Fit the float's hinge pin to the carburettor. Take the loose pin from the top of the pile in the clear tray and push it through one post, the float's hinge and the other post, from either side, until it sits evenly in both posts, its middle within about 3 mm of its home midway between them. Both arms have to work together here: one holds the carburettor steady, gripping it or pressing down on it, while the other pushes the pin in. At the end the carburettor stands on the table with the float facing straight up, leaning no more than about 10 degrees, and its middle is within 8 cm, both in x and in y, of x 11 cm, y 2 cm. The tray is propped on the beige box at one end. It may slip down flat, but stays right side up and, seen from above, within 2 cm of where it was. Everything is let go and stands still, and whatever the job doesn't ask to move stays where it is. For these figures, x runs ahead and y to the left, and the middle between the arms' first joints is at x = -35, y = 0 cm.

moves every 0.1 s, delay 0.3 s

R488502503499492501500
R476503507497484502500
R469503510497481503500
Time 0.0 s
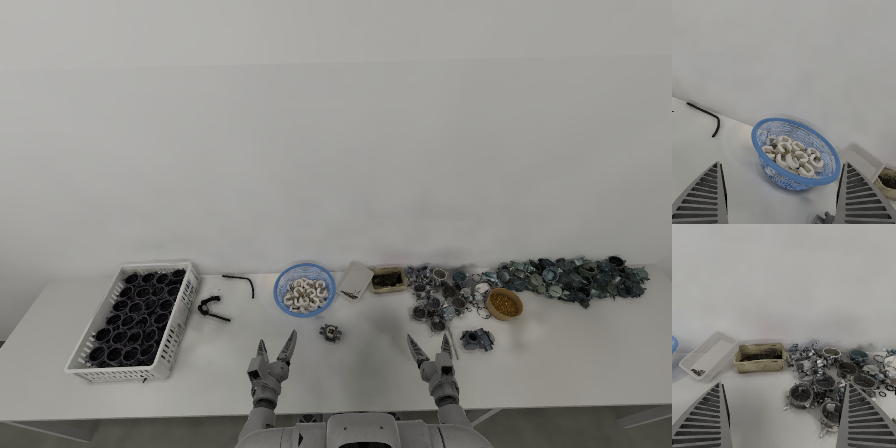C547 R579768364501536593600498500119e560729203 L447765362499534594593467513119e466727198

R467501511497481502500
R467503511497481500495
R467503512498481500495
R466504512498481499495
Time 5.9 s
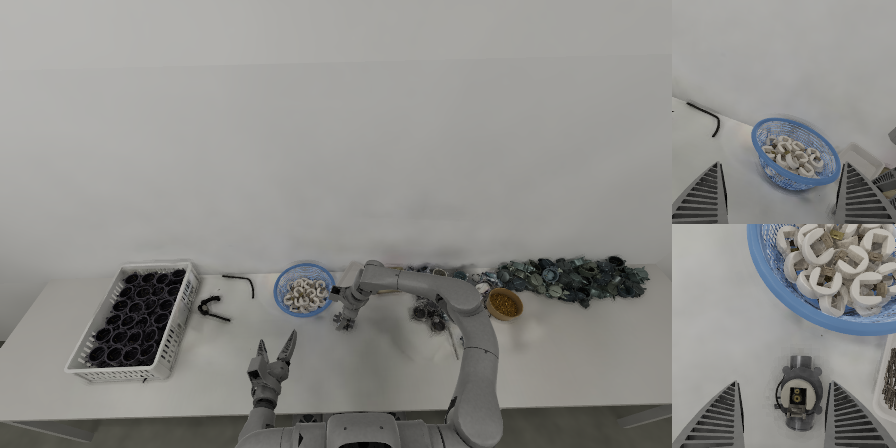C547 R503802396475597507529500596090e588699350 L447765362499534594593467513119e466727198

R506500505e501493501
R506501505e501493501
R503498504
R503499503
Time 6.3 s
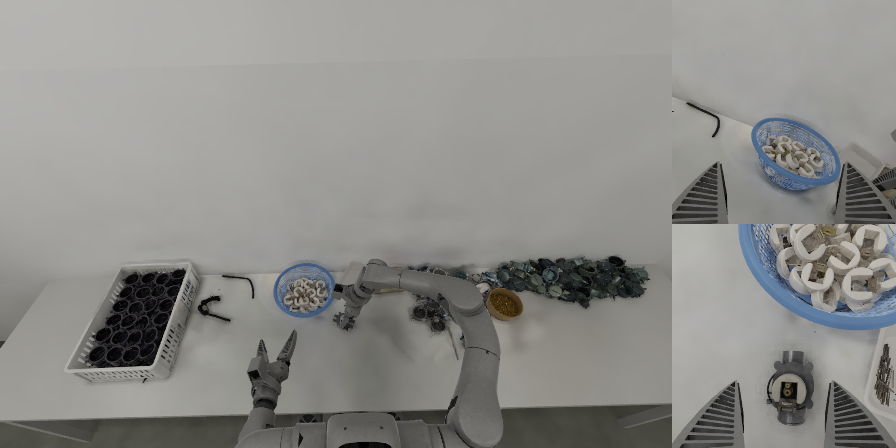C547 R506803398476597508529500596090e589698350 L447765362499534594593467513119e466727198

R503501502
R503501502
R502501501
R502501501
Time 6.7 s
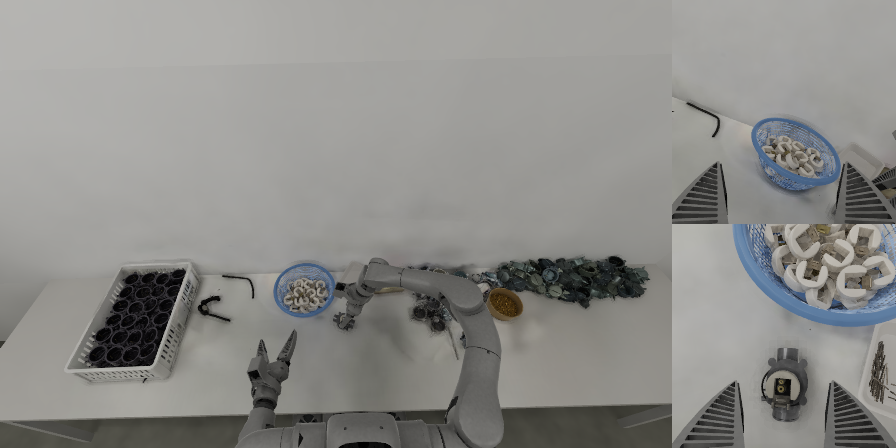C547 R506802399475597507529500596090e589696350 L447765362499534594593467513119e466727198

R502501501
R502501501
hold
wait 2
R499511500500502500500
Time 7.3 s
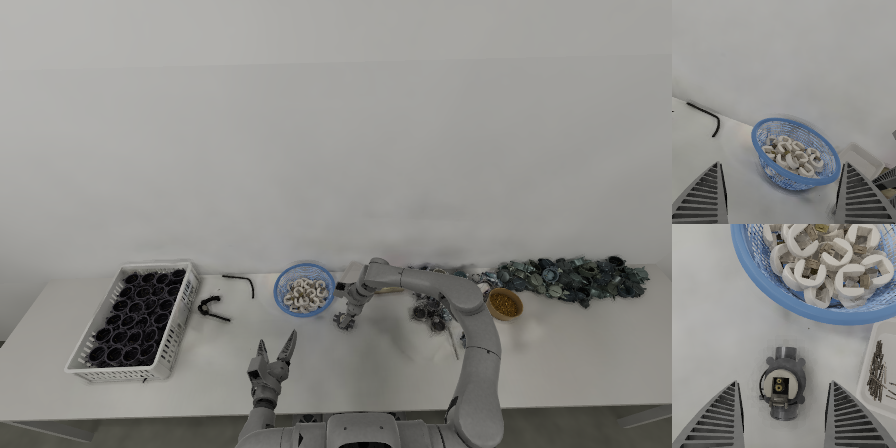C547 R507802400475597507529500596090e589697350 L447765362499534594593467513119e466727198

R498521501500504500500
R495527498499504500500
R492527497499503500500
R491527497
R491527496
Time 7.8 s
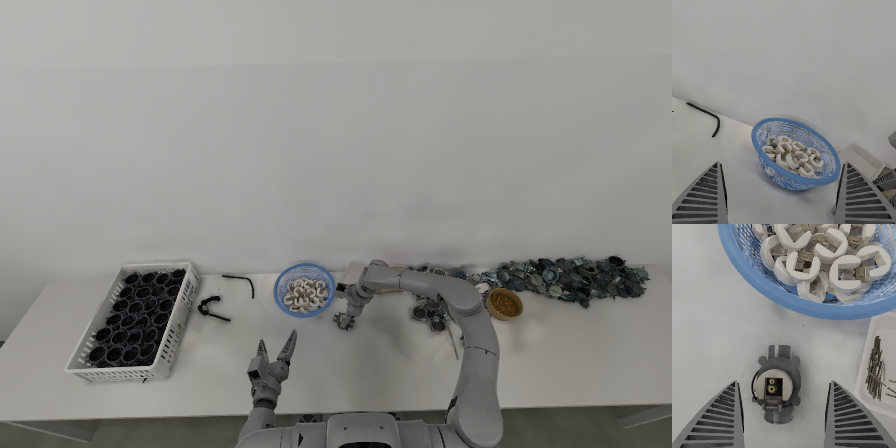C547 R507807401476597509532499595090e588699350 L447765362499534594593467513119e466727198

R496518497499500500492
R498508497499500500492
R499503497499500501484
R499503497499500500484
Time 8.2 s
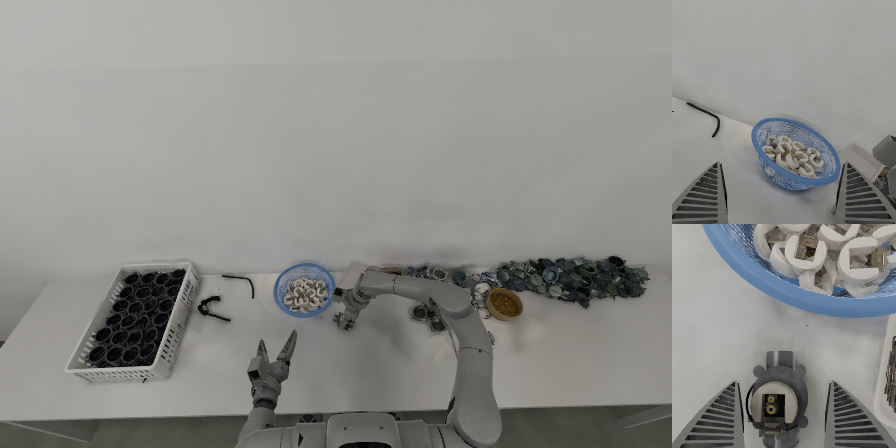C547 R505817401476597509534499594086e585705350 L447765362499534594593467513119e466727198

R500503497500500500484
R500503497500500500484e501506498
R501502498500500500484
R501503497499500500492
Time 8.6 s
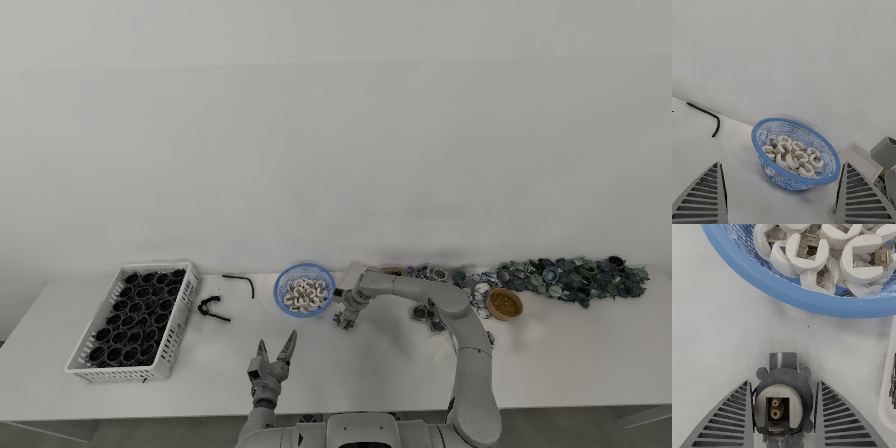C547 R504817401476597509534500594064e584706350 L447765362499534594593467513119e466727198

R501502498499500500492
R501499498500500500492
R501497498
R500497493499493499490
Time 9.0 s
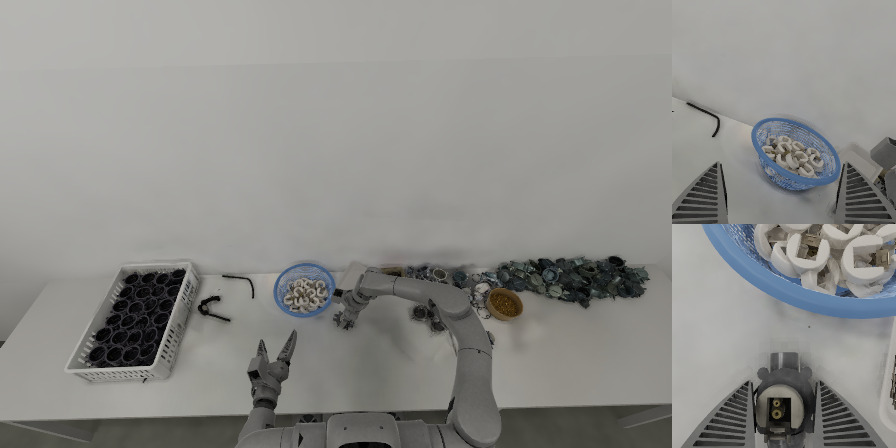C547 R504817401475596509534500594063e585707349 L447765362499534594593467513119e466727198

R499498490499485499490
R496497489500482500490
R495497487500482501490
R500500500500500500490
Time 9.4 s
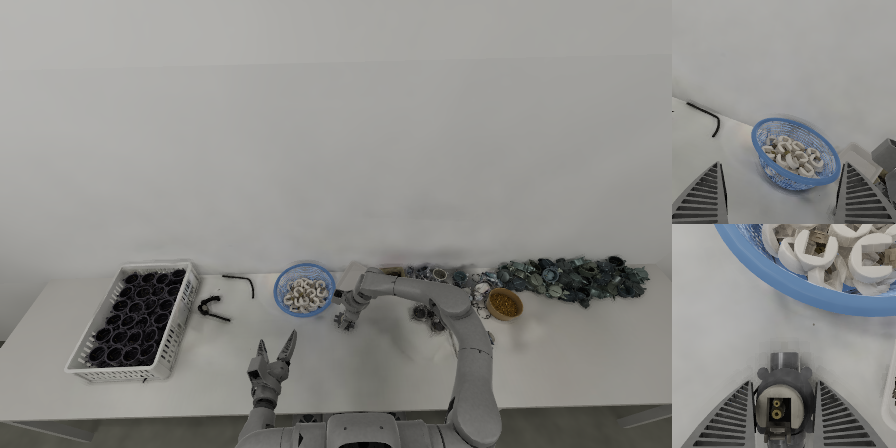C547 R505817400476597506524500597063e585706349 L447765362499534594593467513119e466727198

R500500500500500500490
R504502505501495499490
R500500507500496500490
R502500512
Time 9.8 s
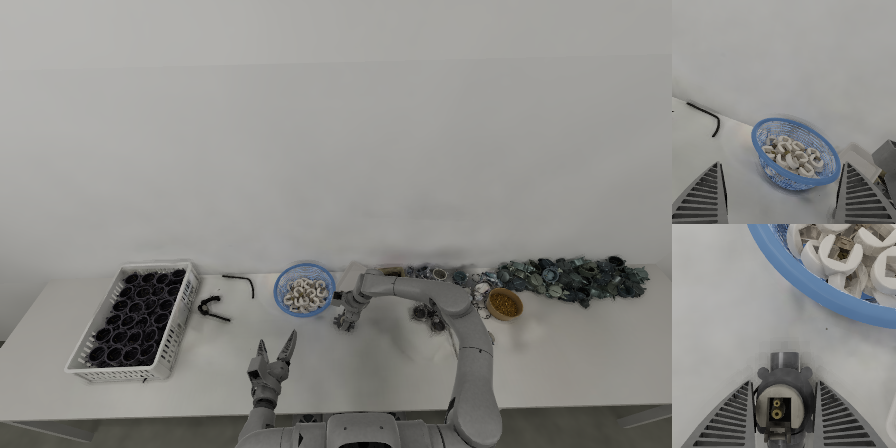C547 R505817399476597506518499598063e585704350 L447765362499534594593467513119e466727198

R503501516
R504501521
R504501527
R504501525
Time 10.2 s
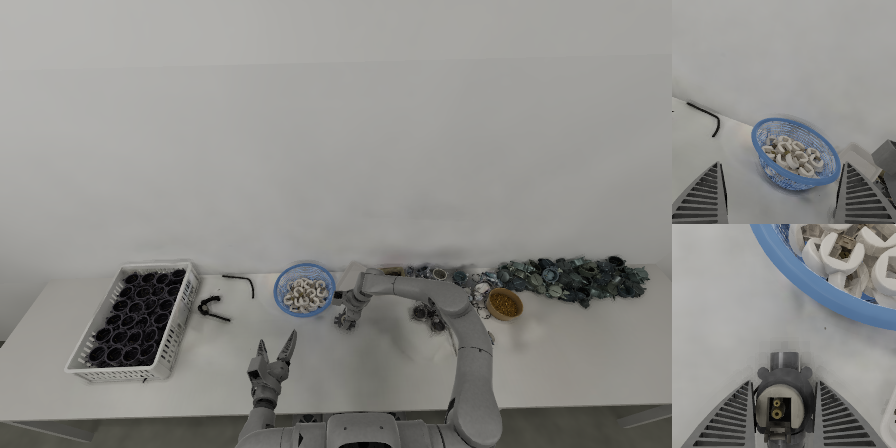C547 R505817399476597504515500599063e585704350 L447765362499534594593467513119e466727198

R502501531
R501500525503500500490e491503501
R495500500
R497499499
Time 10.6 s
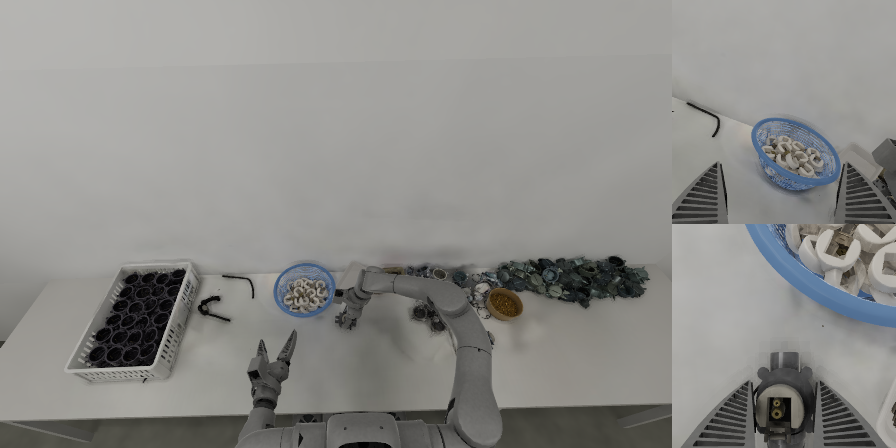C547 R507817407477597505515498599063e583703350 L447765362499534594593467513119e466727198

R497499499
R497495500
R497490500
R497487496
R496484494
R496488497
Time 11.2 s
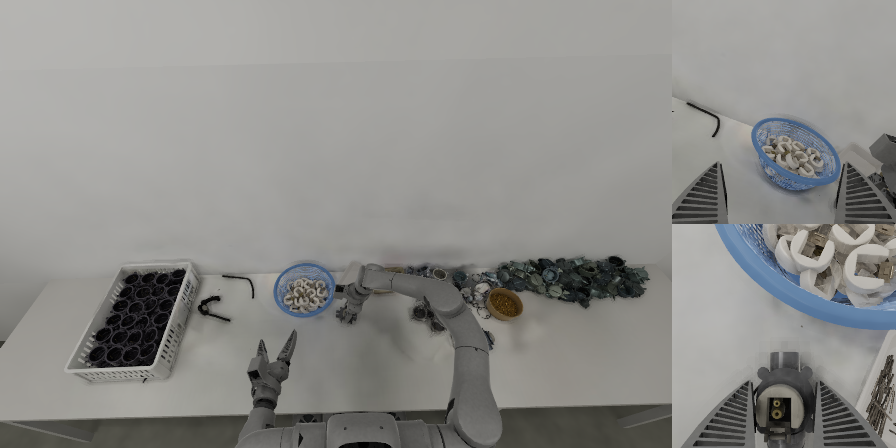C547 R507817407476597504514499599063e582703351 L447765362499534594593467513119e466727198

R498493502
R498495503
R498495503
R498495502
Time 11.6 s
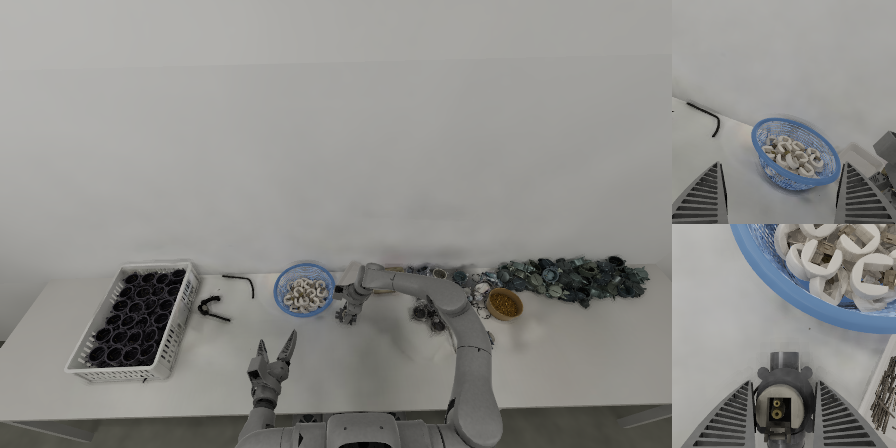C547 R506814404476597504514499599063e583702351 L447765362499534594593467513119e466727198

R498495502
R498497502
R499498501
hold
hold
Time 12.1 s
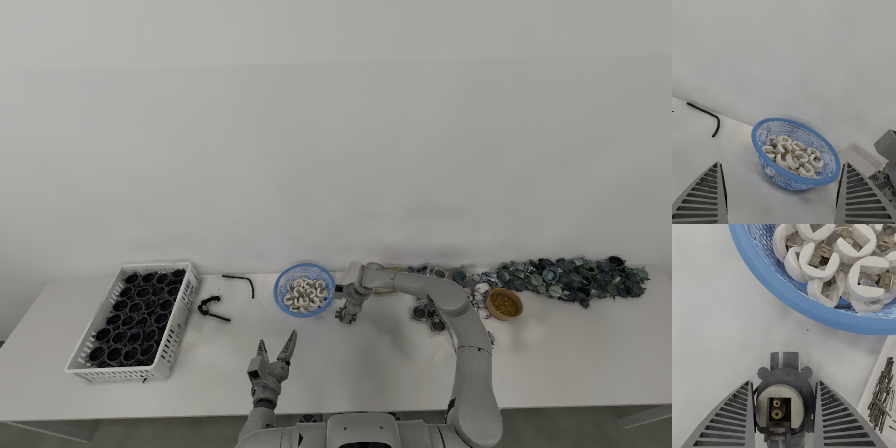C547 R506813405476597504514499599063e583701351 L447765362499534594593467513119e466727198

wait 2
R498500493500495500490
R497499486500489500490
R497500483500485499490
R497499484500485499490
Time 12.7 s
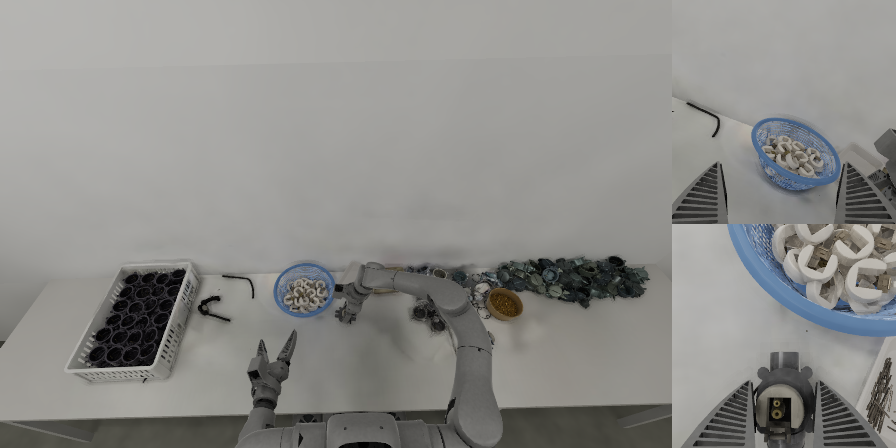C547 R505812404475597504513499599063e584701351 L447765362499534594593467513119e466727198

R496499484500485500490
R496500484500485500490
R496501483500485500490
R496501483500485499490
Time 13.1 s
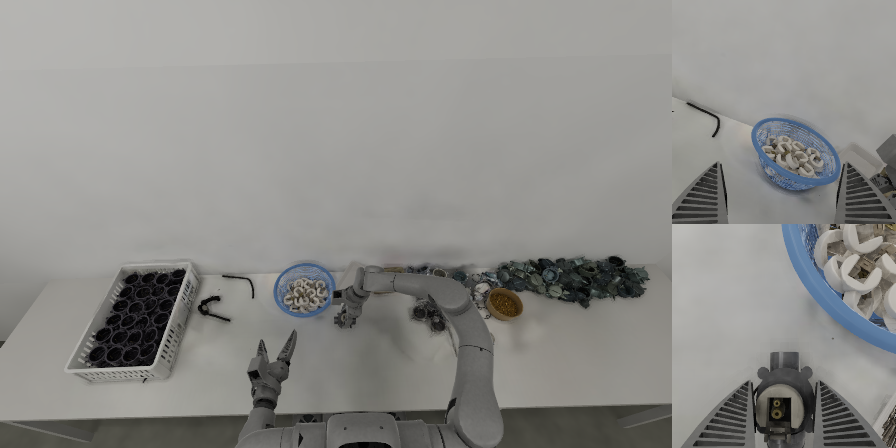C547 R504812397476597499492499600063e585698351 L447765362499534594593467513119e466727198

R496505482500488499490
R496509482501491500490e503506498
R499510488500495500490e503509498
R501511494
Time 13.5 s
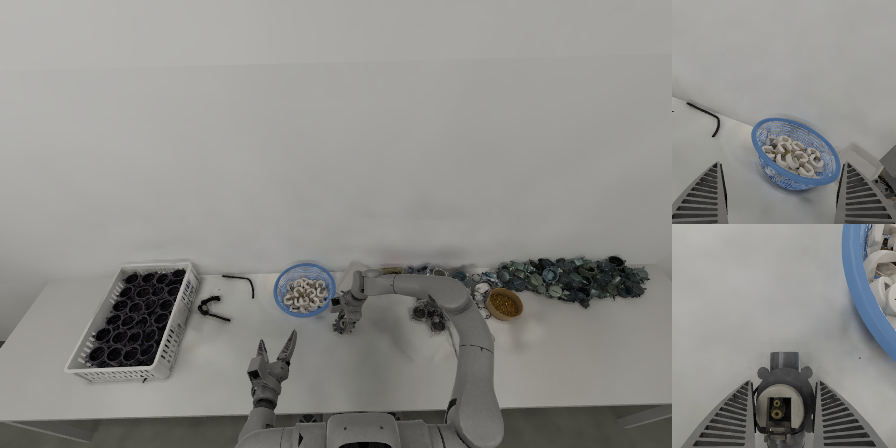C547 R503813390477597494474500597063e585697351 L447765362499534594593467513119e466727198

R502510498
R500508498
R500506498
R501505499
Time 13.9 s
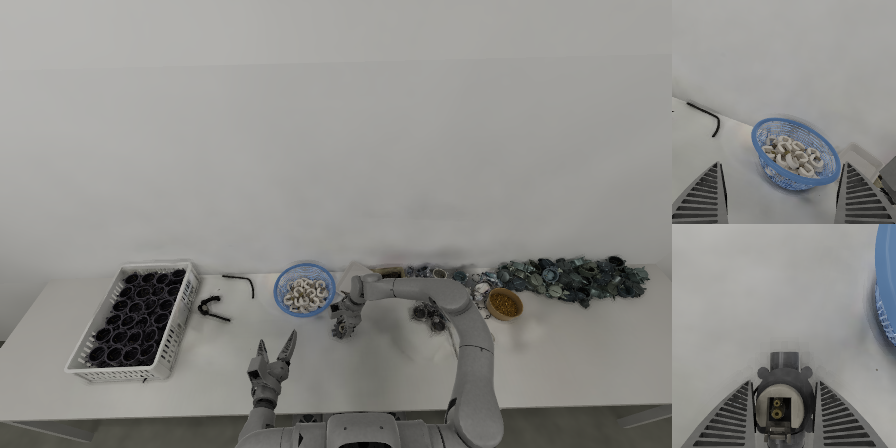C547 R502816388477597494470499596063e586699351 L447765362499534594593467513119e466727198

R501505499500499500524
R501504499500499500524
R502504499500500499517
R502504499
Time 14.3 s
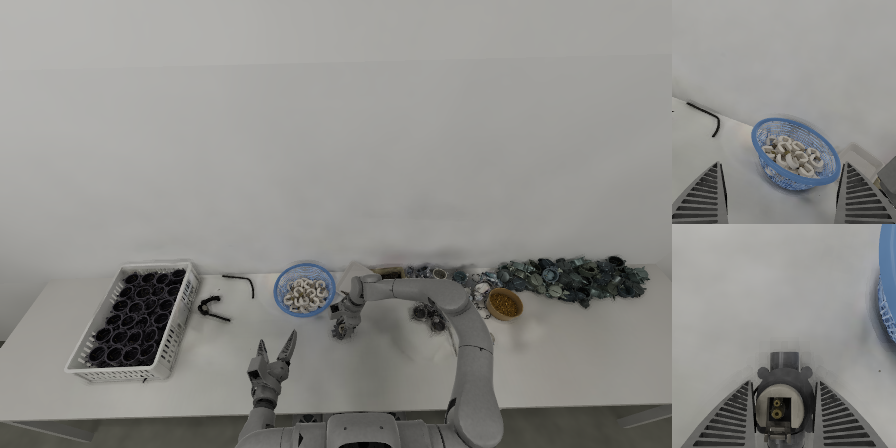C547 R502816388477597493470499595069e585699351 L447765362499534594593467513119e466727198

R502504499
R502503499
R502502500
R501489500
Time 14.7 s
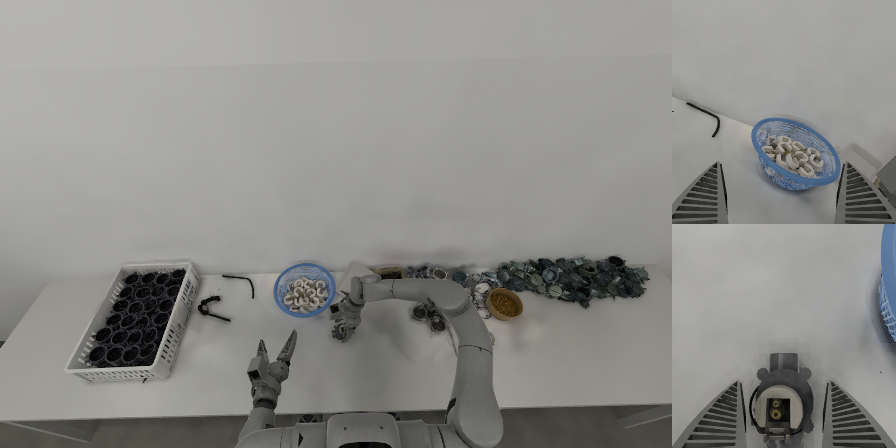C547 R502817388477597493470499595085e585699351 L447765362499534594593467513119e466727198

R501476500
R500459500
R499450500
R499466501
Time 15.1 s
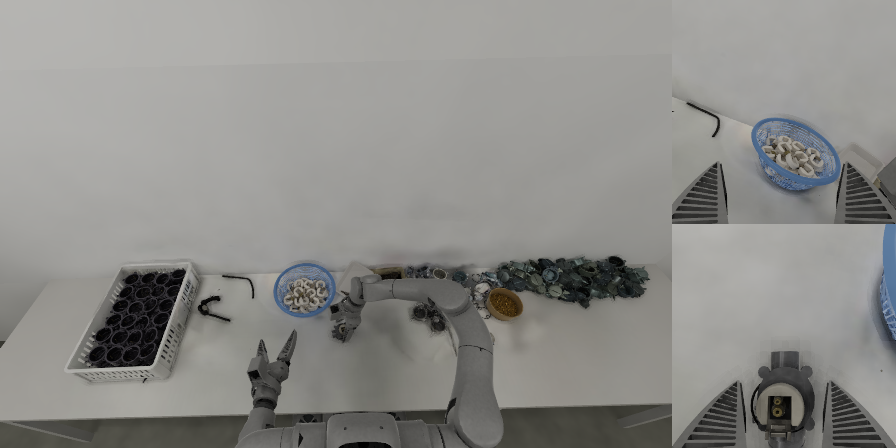C547 R503814387478597494470499595085e586697351 L447765362499534594593467513119e466727198

R500486501e505497499
R500496498e503503499
R501501497
R500500497
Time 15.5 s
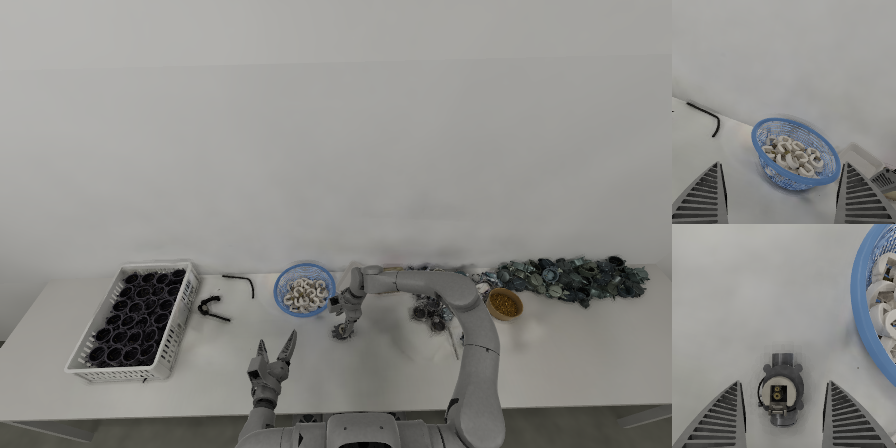C547 R502801388477597494470499595085e587691351 L447765362499534594593467513119e466727198

R500500497
R500500498
hold
hold
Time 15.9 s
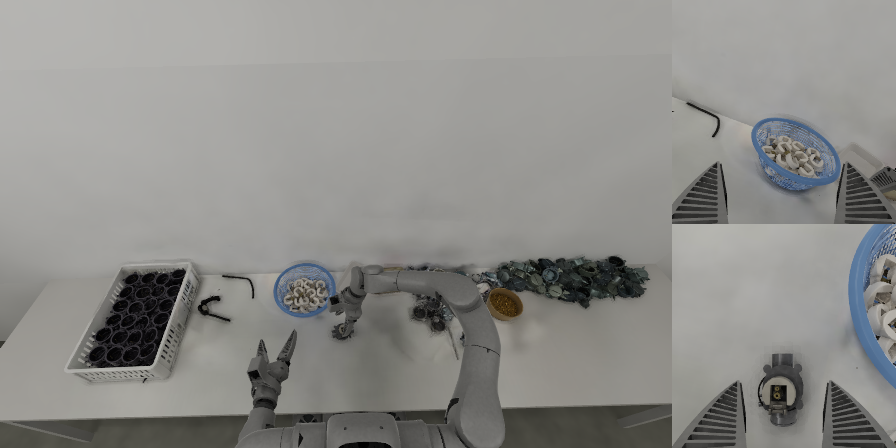C547 R502801388477597494470499595085e588691351 L447765362499534594593467513119e466727198

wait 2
R502495507504493502496 L508506505501507502500
R504490515507487504500 L517513510501515504500
R505486520509485504493 L522516513502518504500e448522513
R505484522510485504500 L523514514503518504500e445519515
R506484524511486502492 L523514513502519505493
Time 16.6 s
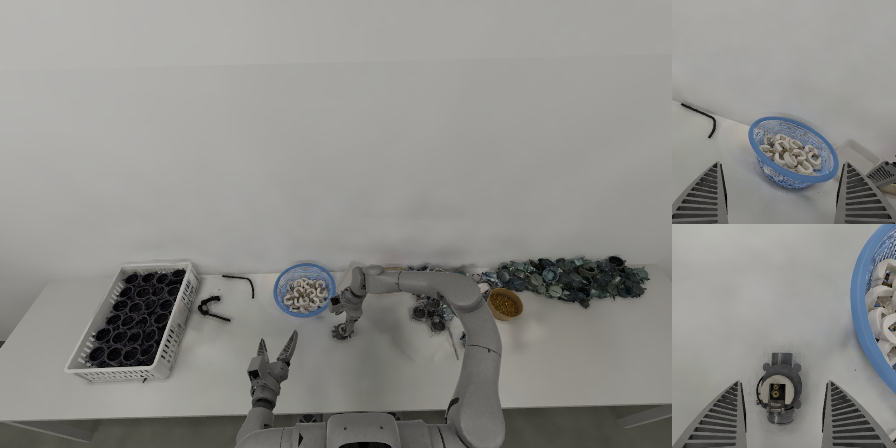C547 R503800390475597496462494592082e590690350 L449768363507534594595470504119e460730200

R507484526512486501494 L522513513502519504493
R508484530512487499490 L521514513502518504494
R509485534513489498493e505497498 L520515513502517504500
R506489524509493499500e503500499 L512508509502511503500
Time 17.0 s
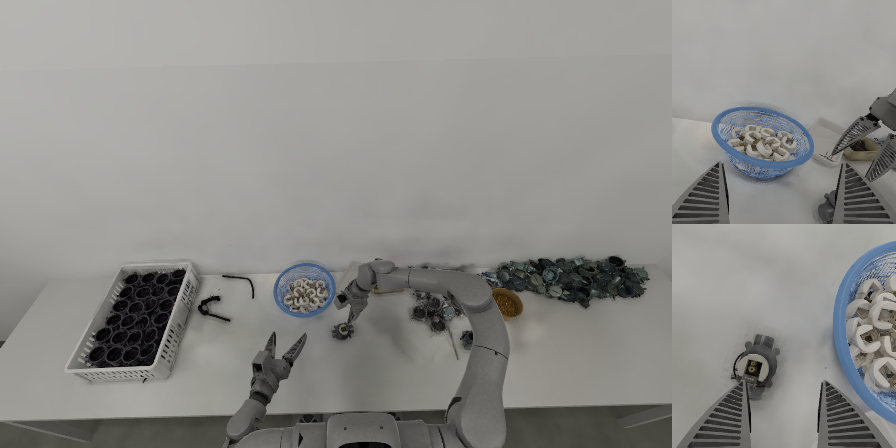C547 R505795398472596504446482582073e595688349 L457773367526532591595475482114e444736205

R507495521506496496491 L510507509502510503500
R511498529509495492492 L513511509502513504500
R508497526508496493500 L510510508502511504500
R508501526507498491493 L512510509502512504495
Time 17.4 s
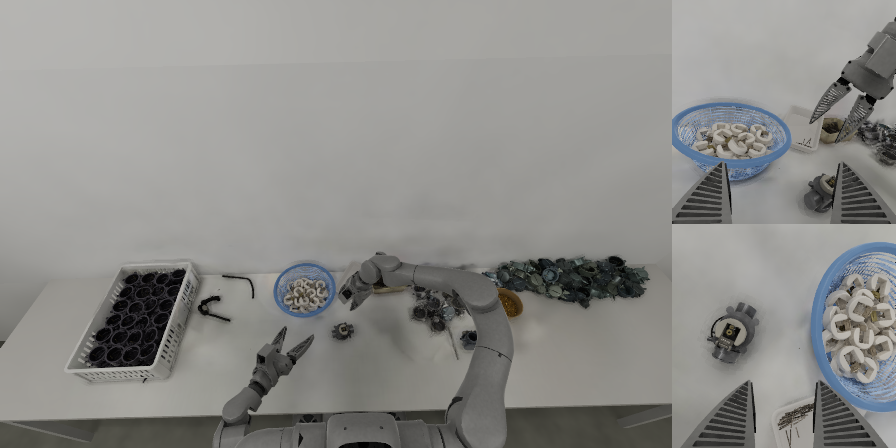C547 R509791410474596515435472570059e596686348 L465779371544532584589479461110e430742215

R513507531508499487493 L517514510502515504495
R508505521506499491500 L510509508501510503500
R506510516504501490494e476510506 L510509509502511504500
R511517519504503485494e464516508 L517515509502516504500
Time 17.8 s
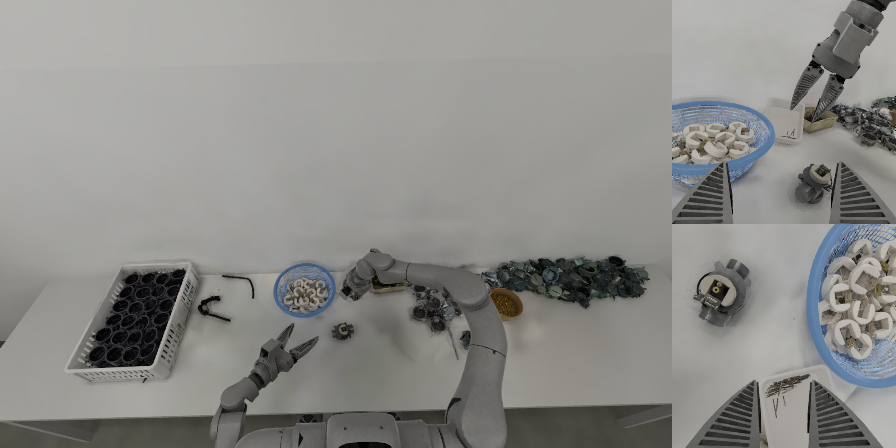C547 R513792422487596526429473565048e589686350 L470784375558533575581484444105e421745225

R507522516503504483492 L517517512502518505494
R506523513502504483495 L516516513503518506494
R505525511501504485492 L515516513503517506494
R504527509501503487494 L514515512503516505500
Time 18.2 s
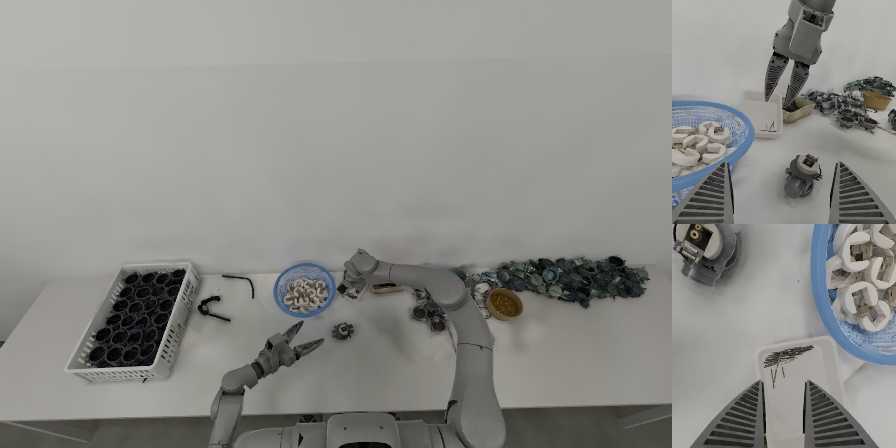C547 R518797430506595531427483566039e576691352 L477790377570535562569488429103e413747239

R500519503500501493500 L507507510503510503500
R496509498 L505507509502509503500
R499502500 L510511506501511504500
L508510509502511504500
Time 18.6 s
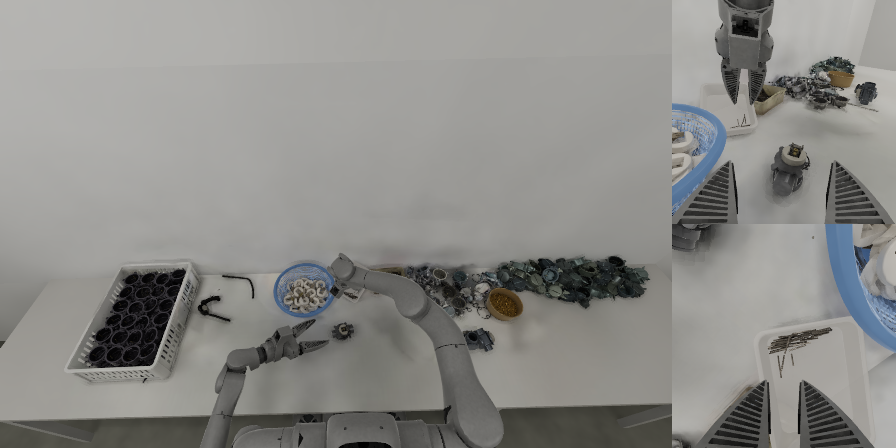C547 R520806434524592532429494570031e560700351 L483796381580537548553494416097e407748256

L503504507502506502500e492492523
L501503506502505502495e491491519
L502505504501505502495
Re496495500 L503504505501505501500
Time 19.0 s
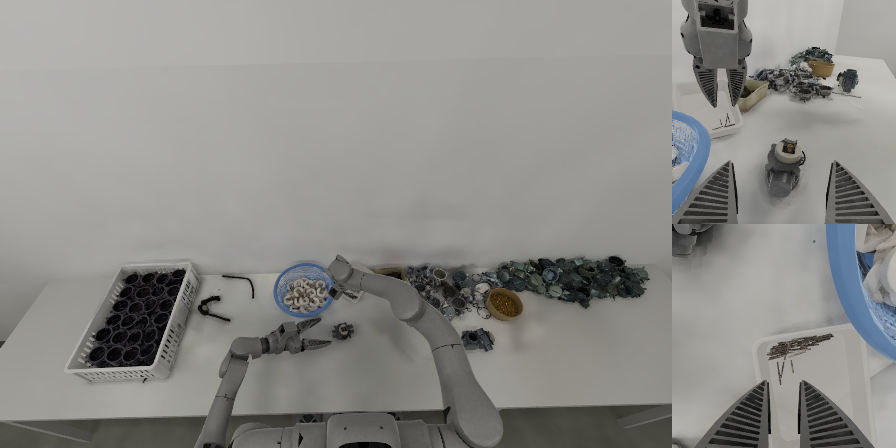C547 R519806434524592532429494570031e558702351 L487800382584540537542497409097e405748267

Re496494500 L503504503501505501500
R496496503 L502504503501504502500e494491516
R499498501 L502504503501503502500e492489515
L500502505501503501500
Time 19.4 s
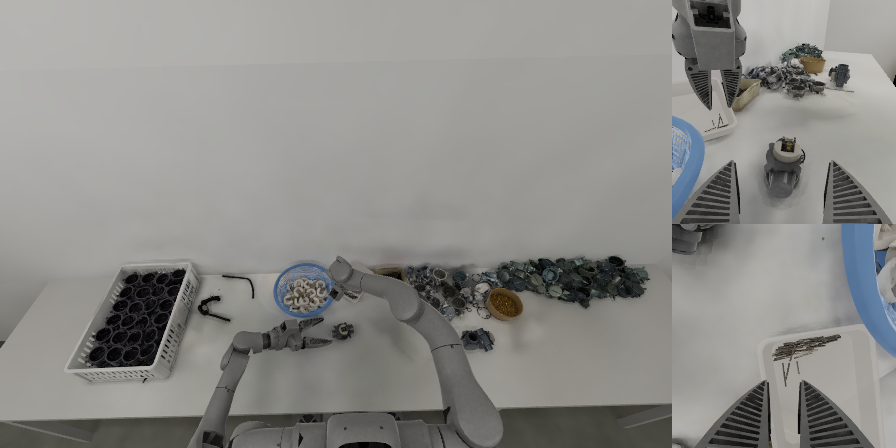C547 R520807433525592532428495570031e558701351 L489802383586541531535498406092e403745274

L501502504501503501500
L501500503
Le496494506
Le496494505
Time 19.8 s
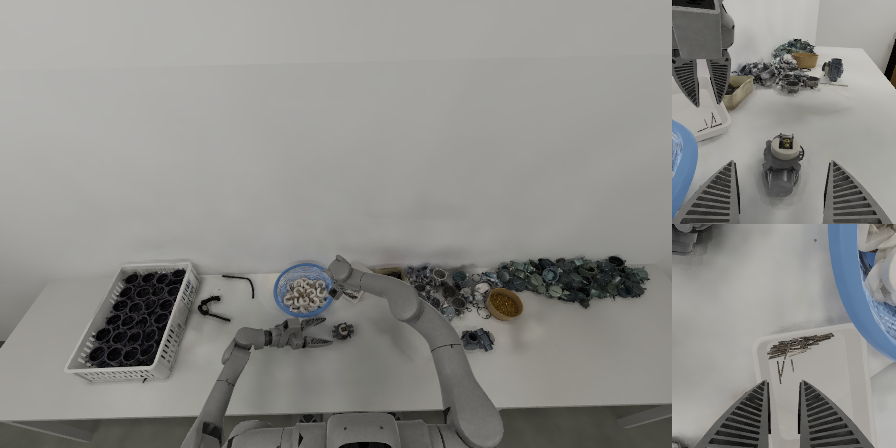C547 R520806434524592532429494570031e558700351 L490804384586542527531499405092e401743278

L498500502
hold
hold
hold
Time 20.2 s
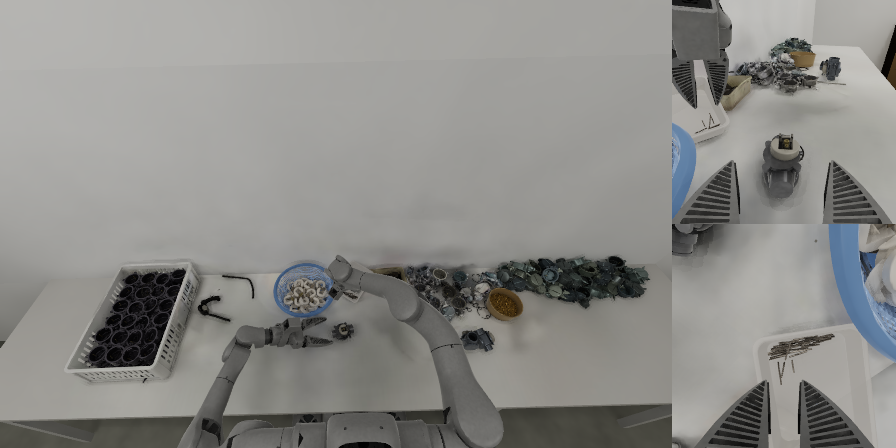C547 R520806434524592532428495570031e557700351 L490804384586543527530500405092e401743280

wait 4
R497502498502495495492 L508510502
R493504497505491490492 L517521504
R488503496506489488484 L521525507
R486503495506488488487 L522522509
R491504495503493493495 L514512507
R498509498500498498500 L513509506e506502511
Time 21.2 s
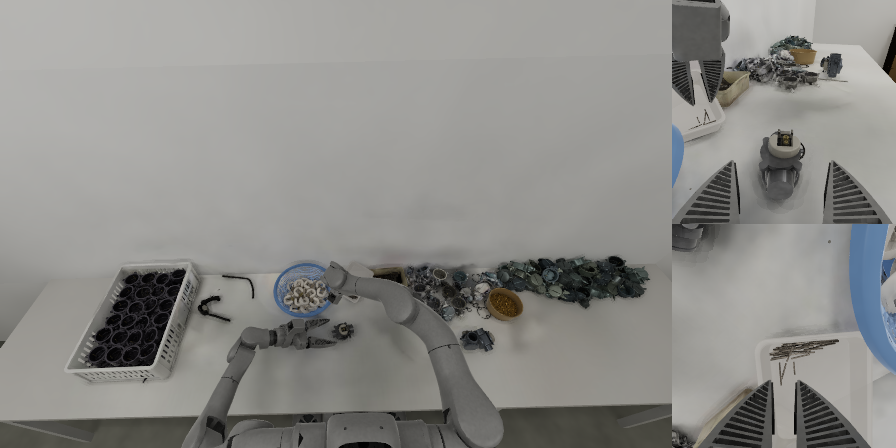C547 R519807433529588538423498564019e555700350 L494810385586543527530499405092e403744282

R504510502 L515512506e507503512
R504511502 L514509506
R502508501 L509505505
R502510502 L504502502501501500492
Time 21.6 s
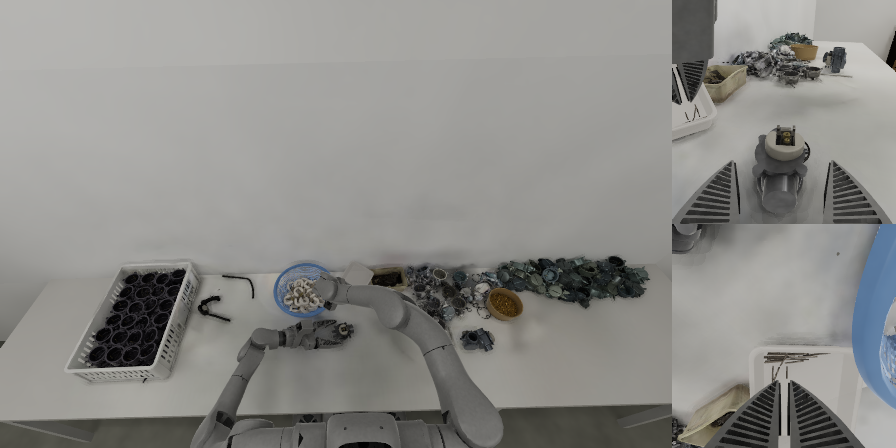C547 R516809432533584544419502558008e550702349 L502817387586543527530499405092e407748287

R502512503 L501501501501501500492
R502512502 L501501499500501500484
R502510501 L501502498500500501484
R502507500 L501502498500500501484
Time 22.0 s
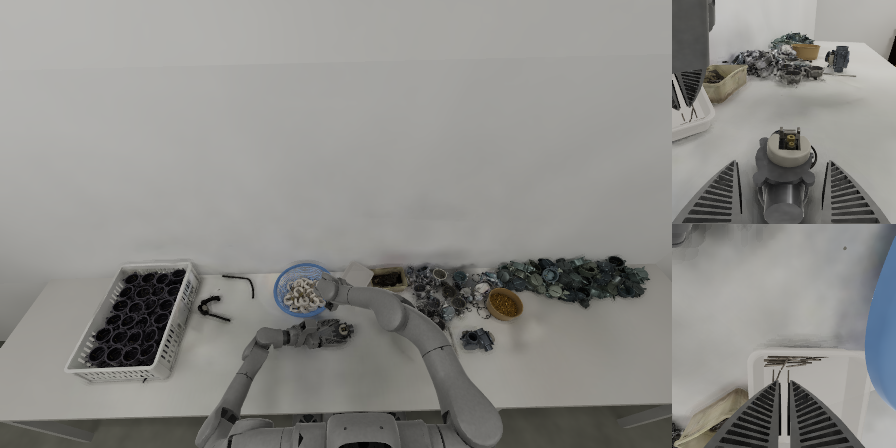C547 R517812434533584544419502558008e550705348 L504818389587542527530500405084e409749289

R501506500 L500502498500500501484
R502506502e502512497 L499502499499500500484
R502507502e502513497 L499502499499500500492
R505510498 L499502499500500500492
